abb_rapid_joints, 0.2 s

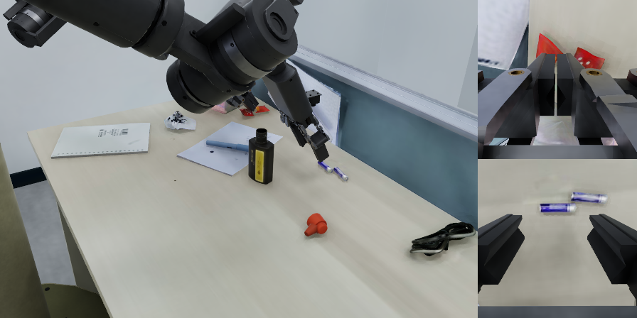R joints -34 89 42 -59 20 82 46, 620 -172 58, 45 -5 -89, -11 -99 0, 55. L joints -127 -110 150 -47 17 71 12, 662 132 34, 64 14 -76, -74 -15 -65, 1. Camera 64 -815 511, 44 75 -50, 86 -51 0
T_ROB_R: MoveAbsJ [-33.7,89.4,42.0,-58.9,19.8,81.6,45.8], vmax, fine, tool0;
T_ROB_R: g_MoveTo 55.0;
T_ROB_L: MoveAbsJ [-127.0,-110.0,150.4,-47.2,16.8,71.4,12.2], vmax, fine, tool0;
T_ROB_L: g_MoveTo 1.4;

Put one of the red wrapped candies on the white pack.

T_ROB_R: g_MoveTo 56.7;
T_ROB_L: MoveAbsJ [-126.1,-111.5,151.2,-47.4,17.5,72.7,11.1], vmax, fine, tool0;
T_ROB_L: g_MoveTo 16.4;
